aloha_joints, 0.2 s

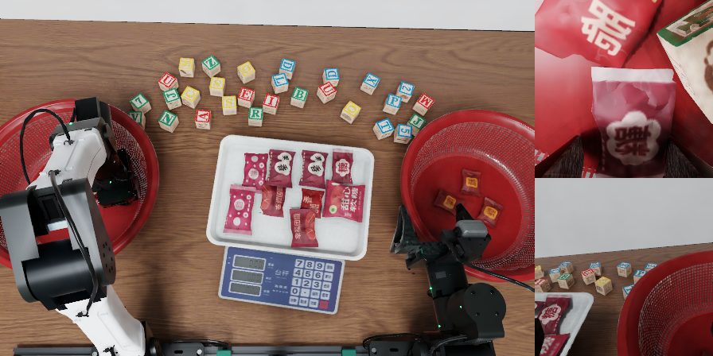R joints 3 0 2 -6 -1 5, 240 -237 186, 100 6 -7, 5 -100 -9, 100. L joints 12 112 70 -49 0 -93, 329 326 20, -2 0 -100, 96 27 -2, 48. Camera 27 70 913, 35 -4 -94, -1 -100 4
[0.214, 1.957, 1.223, -0.852, 0.001, -1.615, 0.48, 0.050, 0.005, 0.027, -0.100, -0.025, 0.094, 1.00]

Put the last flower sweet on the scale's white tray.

[0.206, 1.980, 1.224, -0.858, 0.004, -1.614, 0.35, 0.050, 0.005, 0.027, -0.100, -0.025, 0.094, 1.00]
